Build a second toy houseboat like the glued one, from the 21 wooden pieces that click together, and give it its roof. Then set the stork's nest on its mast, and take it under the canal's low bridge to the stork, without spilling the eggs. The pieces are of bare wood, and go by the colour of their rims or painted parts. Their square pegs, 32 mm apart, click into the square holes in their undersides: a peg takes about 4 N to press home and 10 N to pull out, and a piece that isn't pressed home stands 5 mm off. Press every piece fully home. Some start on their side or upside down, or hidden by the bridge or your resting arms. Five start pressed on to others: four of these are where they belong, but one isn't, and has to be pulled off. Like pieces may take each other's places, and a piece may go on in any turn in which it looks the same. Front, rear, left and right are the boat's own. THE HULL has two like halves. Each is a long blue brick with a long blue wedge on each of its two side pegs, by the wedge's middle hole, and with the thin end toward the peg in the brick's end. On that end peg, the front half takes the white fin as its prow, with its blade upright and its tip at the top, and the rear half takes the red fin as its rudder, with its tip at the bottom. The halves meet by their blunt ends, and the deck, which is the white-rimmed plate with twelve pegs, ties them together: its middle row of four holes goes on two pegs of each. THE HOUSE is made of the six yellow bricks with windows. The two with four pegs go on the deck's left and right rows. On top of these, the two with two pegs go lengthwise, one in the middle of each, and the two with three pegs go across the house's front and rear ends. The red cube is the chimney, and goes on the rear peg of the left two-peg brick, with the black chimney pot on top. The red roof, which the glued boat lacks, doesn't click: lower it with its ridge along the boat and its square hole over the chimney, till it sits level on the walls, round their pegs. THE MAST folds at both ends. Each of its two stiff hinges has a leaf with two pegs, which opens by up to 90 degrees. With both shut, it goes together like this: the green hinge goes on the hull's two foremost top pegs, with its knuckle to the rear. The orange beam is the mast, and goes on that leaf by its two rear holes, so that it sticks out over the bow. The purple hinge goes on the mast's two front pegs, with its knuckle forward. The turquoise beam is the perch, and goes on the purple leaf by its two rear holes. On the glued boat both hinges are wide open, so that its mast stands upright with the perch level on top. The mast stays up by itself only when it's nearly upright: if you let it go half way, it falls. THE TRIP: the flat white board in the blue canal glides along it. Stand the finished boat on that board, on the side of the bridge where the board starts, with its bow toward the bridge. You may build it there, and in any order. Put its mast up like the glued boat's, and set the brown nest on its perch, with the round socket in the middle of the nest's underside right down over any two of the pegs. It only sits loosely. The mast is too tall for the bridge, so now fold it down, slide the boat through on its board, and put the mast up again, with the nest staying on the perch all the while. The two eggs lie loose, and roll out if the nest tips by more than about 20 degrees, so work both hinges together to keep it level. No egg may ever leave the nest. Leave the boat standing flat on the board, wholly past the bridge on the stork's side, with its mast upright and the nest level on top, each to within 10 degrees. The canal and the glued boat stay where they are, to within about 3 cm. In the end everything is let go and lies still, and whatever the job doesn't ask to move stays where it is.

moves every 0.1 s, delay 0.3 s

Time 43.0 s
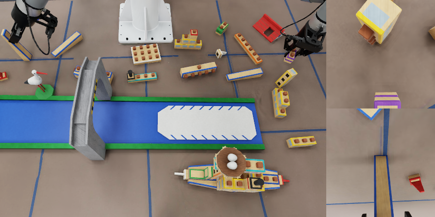C564 R359666402431572494507499400057 L654686408500600500408500540032

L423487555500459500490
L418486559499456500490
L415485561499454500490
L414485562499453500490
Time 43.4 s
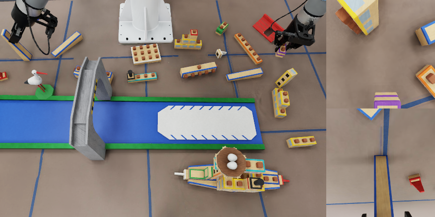C564 R359666402431572494507499400057 L641685418501600500401500517032

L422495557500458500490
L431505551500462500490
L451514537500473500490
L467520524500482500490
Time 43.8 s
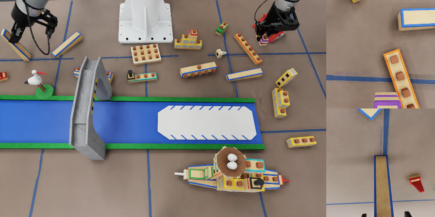C564 R359666402431572494507499400057 L623682430501600500401501484032

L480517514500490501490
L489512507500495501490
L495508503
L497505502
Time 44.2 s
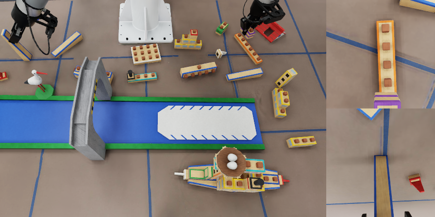C564 R359666402431572494507499400057 L609685440501600500409501458032

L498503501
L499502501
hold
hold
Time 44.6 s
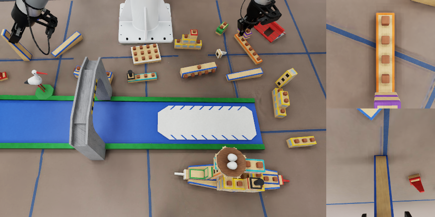C564 R359666402431572494507499400057 L608686440501600500410501457032

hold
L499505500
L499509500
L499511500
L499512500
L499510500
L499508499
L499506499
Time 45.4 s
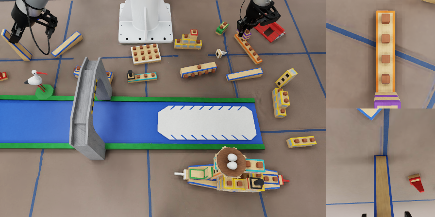C564 R359666402431572494507499400057 L608688441500600500410500456032

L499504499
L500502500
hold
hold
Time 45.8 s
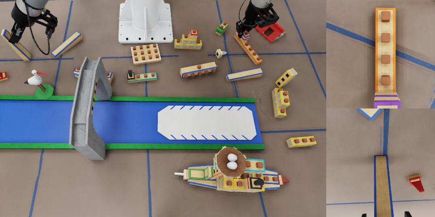C564 R359666402431572494507499400057 L608690441500600500410500456032

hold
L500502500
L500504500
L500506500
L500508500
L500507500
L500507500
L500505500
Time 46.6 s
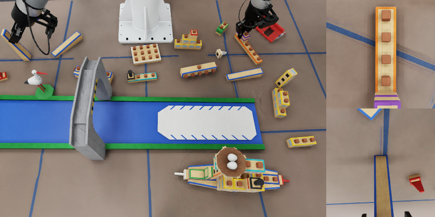C564 R359666402431572494507499400057 L608691441500600500410500456032

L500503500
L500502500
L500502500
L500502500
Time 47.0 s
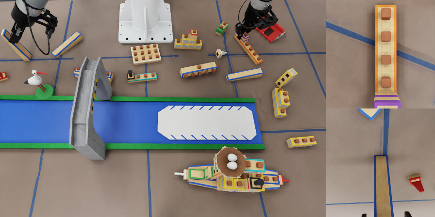C564 R359666402431572494507499400057 L608693441500600500410500456032

L500502499
L500502500
L500502500
L500502500
L500502499
L500502499
L500502500
L500502500
L500502500499500499526
L500502500499500499526
L500502499499500499526
L500502500500500500525
L499502499500500500520
L499502500500500500506
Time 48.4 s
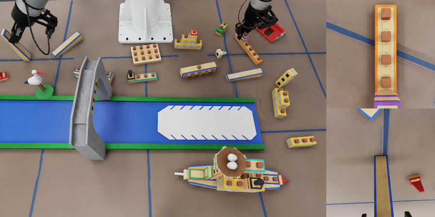C564 R359666402431572494507499400057 L608693441500600500410500456035

hold
hold
hold
hold
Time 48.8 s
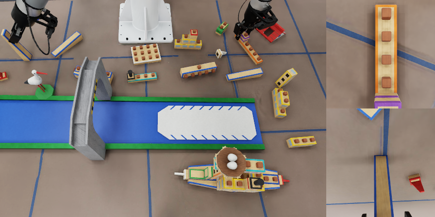C564 R359666402431572494507499400057 L608693441501600500410501456057

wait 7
L500493500
L500486499
L497470496501500501500
L495455493502501501500
L483450480506502502500
L472449468509503503500
L459454453513504505500
L447458441516505506500
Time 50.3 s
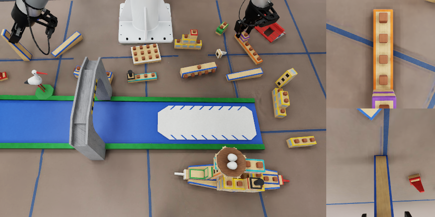C564 R359666402431572494507499400057 L607686439500600501410500457057

L437467430519506508500
L431474422521507509500
L426483415523507509500
L423489410524507510500
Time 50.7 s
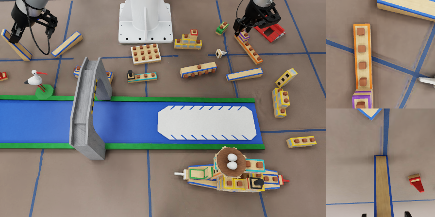C564 R359666402431572494507499400057 L599677430498599510409502459057

L420497407525507510500
L417503405525507510500
L423508413523506510500
L430511421521506509500
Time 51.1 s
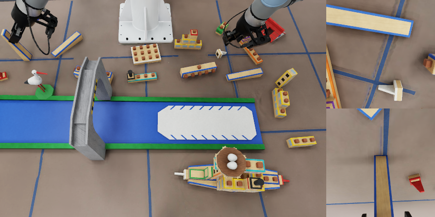C564 R359666402431572494507499400057 L583674411492595529406503466057

L445511438516504507500
L459510453512503505500
L474506470508502503500
L485504482505501502500
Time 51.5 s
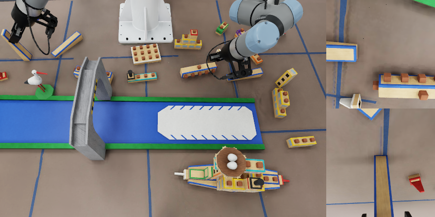C564 R359666402431572494507499400057 L565677390488587548404502472057

L492501490
L496500495
L498500497
hold
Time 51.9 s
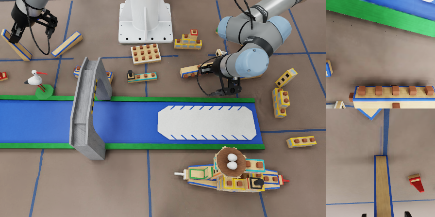C564 R359666402431572494507499400057 L557679382486583555403501474057

hold
hold
hold
L501506499500500500493
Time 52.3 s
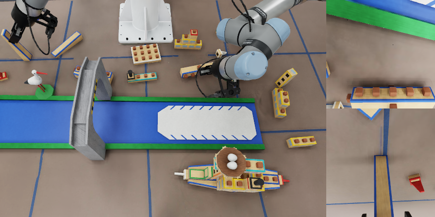C564 R359666402431572494507499400057 L557679381486582555403501474057

L501512499500500500493
L500526499500500500493
L500539499
L498543505
L497544510
L496536512
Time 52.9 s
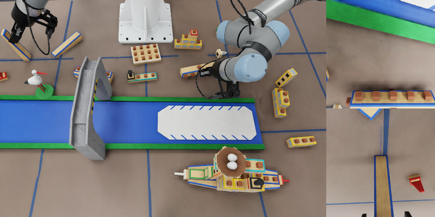C564 R359666402431572494507499400057 L557681380485582555403500474051

L497528513
L498519511
L499512508
L500507505
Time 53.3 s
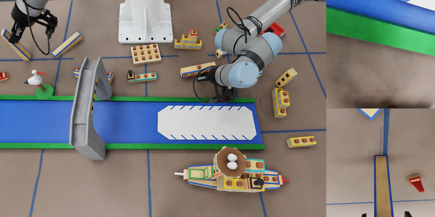C564 R359666402431572494507499400057 L556692382485582555403500474050

L501504503
L501502502
L501502502
L501501502
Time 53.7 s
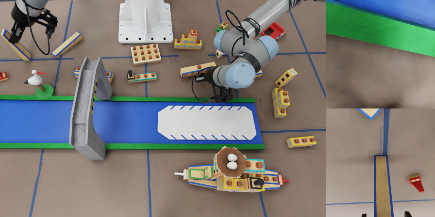C564 R359666402431572494507499400057 L556694383485582555403500474050

L500501502
L500501502
L500501502
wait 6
L500500500500500501460
L500500499500500501460
L500500499500500501460
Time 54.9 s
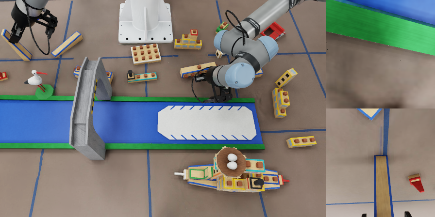C564 R359666402431572494507499400057 L556695384486582556403501474050

hold
L501500499500500500460
L501500499500500500460
L501500499500500500460
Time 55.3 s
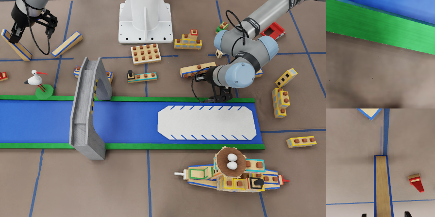C564 R359666402431572494507499400057 L556695384485582555403500474046

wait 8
L499495500
L499491500
L499480500
L499470500
L499469501
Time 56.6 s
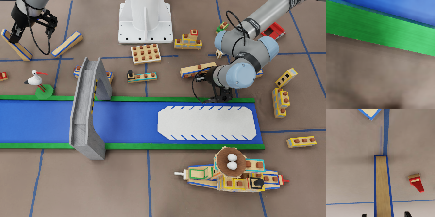C564 R359666402431572494507499400057 L556695384485582556403500474045

L500471501
L500479501
L500487501
L499492500
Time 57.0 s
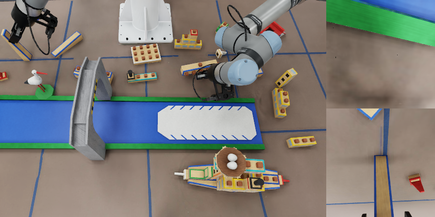C564 R359666402431572494507499400057 L556689383485582556403500474045

L499496500
L499498500
hold
hold
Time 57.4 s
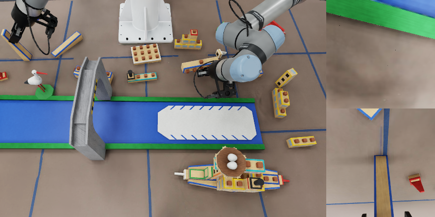C564 R359666402431572494507499400057 L556685384485582556403500474045

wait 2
L497499500496501500490
L496498500493502501490
L491498499484505501490
L488498499477508502490
L481496498465512504490
L475495496456516505490
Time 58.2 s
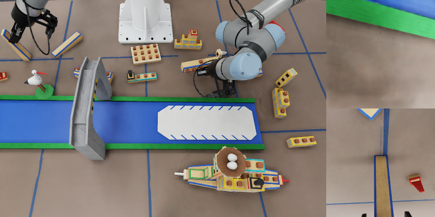C564 R359666402431572494507499400057 L555685383485583553403499475045

L471493495449518506490
L467490494446518507490
L466488493445518507490
L466487494446518507490
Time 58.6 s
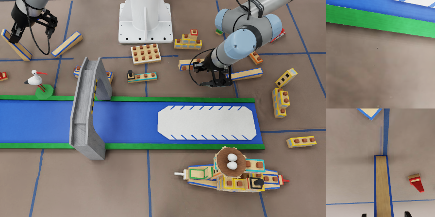C564 R359666402431572494507499400057 L552684383488594532401492486045

L467486494447518507490
L467486495447518507490
L468485495447518507490
L468485496446518507490
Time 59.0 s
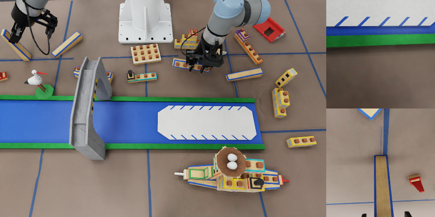C564 R359666402431572494507499400057 L544683381486598489401486507045

L470486497448518507490
L473489498450517506490
L481504500461513504490
L488519501471509503490
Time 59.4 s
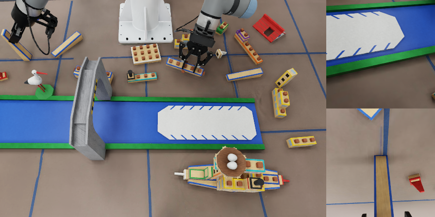C564 R359666402431572494507499400057 L535680379475584451405489529045

L494525502482505502490
L497528501490502501490
L499524501495501500490
L500520501
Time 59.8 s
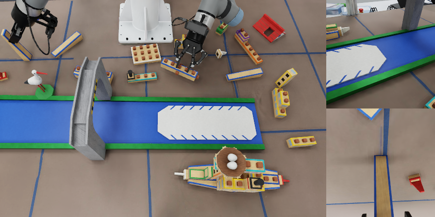C564 R359666402431572494507499400057 L530681378465560428410499543045

L500515501
L500511501
L500508501
L501505501
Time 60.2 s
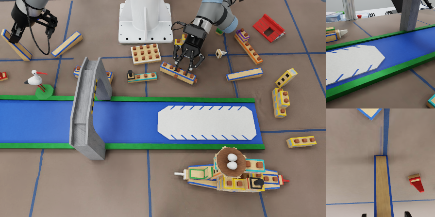C564 R359666402431572494507499400057 L529686378464556426410501544046

L501503501
L501502501
L501502501
hold
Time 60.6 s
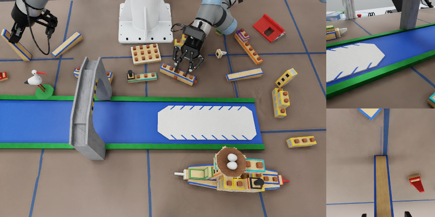C564 R359666402431572494507499400057 L529687378464556426410501544046

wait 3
L500501500500500500514
L500501500500500500505
L500501500500500500505
L500501500500500500505
hold
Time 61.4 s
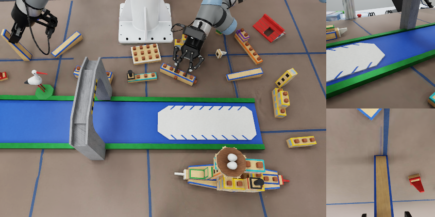C564 R359666402431572494507499400057 L529687379464556426410501544046

hold
hold
hold
hold
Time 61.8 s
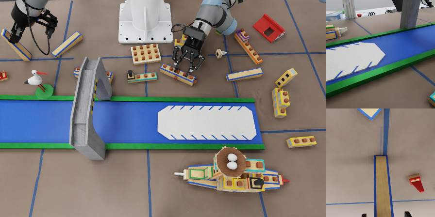C564 R359666402431572494507499400057 L529688379464556426410501544050

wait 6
L502496505
L505493510
L510484521502497501500
L515477530504494501500
L512478527510486503500
L507481520515479505500
L501486512520471506500
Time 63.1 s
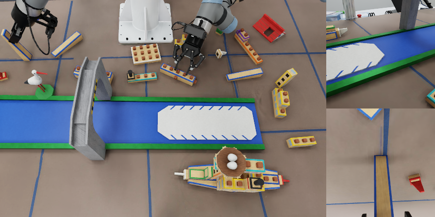C564 R359666402431572494507499400057 L530685382464557426410500543050

L496489506524466507500
L493491503528460509500
L492491500531456510500
L491490499534451511500
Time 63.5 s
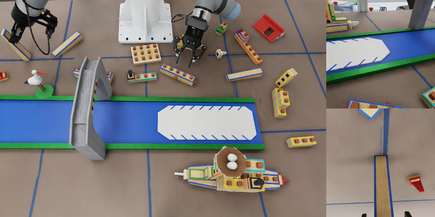C564 R359666402431572494507499400057 L531681386473563428405492529050

L490490499536448511500
L490489500537446511500
L489489500538445511500
L488488501537445511500
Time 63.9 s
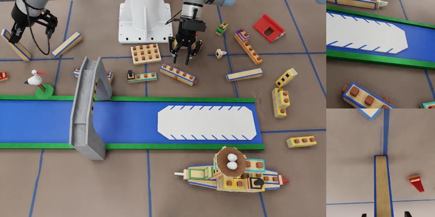C564 R359666402431572494507499400057 L528680387490579440402481492050

L486488501537446511500
L487489501534451510500
L488490501530456509500
L490491500524466507500
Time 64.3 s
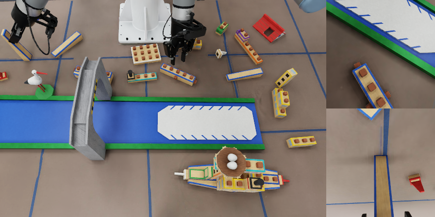C564 R359666402431572494507499400057 L526678387502594466418482445050

L493493500518474505500
L495496499512484503500
L498498499507490502500
L499499499503495501500
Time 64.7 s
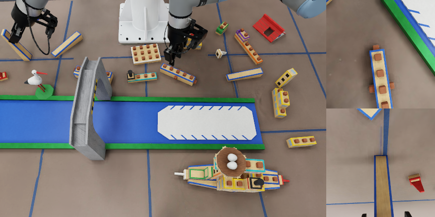C564 R359666402431572494507499400057 L522675387502600492446494416050

L500500499501497500500
hold
hold
hold
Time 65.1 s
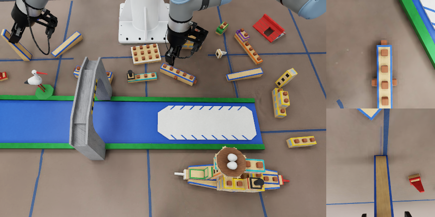C564 R359666402431572494507499400057 L522674387500600499455500411050

hold
hold
R500507501 L504505497500500500480
R500514501 L507510496500500500480
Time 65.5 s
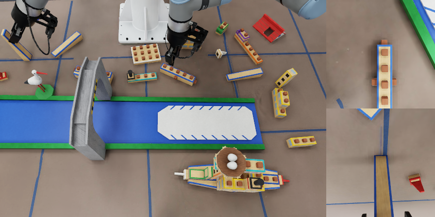C564 R359666402431572494507499400057 L521674387500600500456500410050

R493522501500499500500 L514521492500500500480
R487528500 L520531489
R484526500 L518537490501501500493
R484523499 L515541492
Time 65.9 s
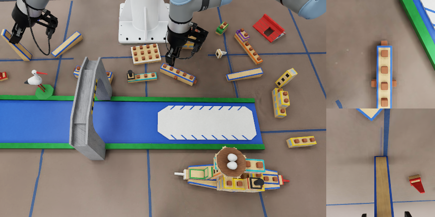C564 R359667402431572494507499400057 L522675386501600499456500410044

R488516499 L510535495
R492510500 L506529498
R495505500 L503519499
R497503500 L502512501
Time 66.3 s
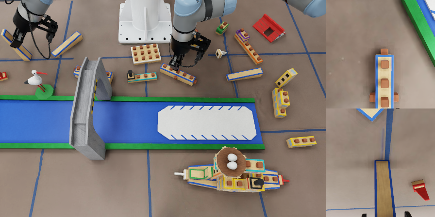C564 R356673402431572494508499400057 L526683384501600500456500410030

R498501500 L501507501
L500504501
L500502501
L500501501
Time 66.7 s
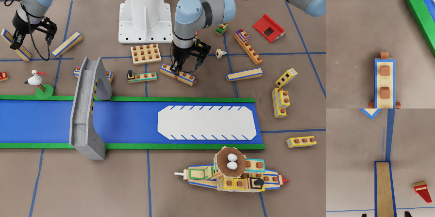C564 R355675402431572494508499400057 L527689383501600500455500411030

hold
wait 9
R500500500500500500460 L500500500499500500469
R500500500500500500460 L500500500499500500469
R500500500500500500460 L500500500499500500469
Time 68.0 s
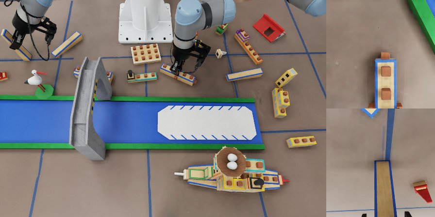C564 R355675402431572494508499400057 L527690384501600500455501411030

hold
R500500500500500500460 L500500500500499500482
R500500500500500500468 L500500500500499500486
R500500500500500500468 L500496500500499500486
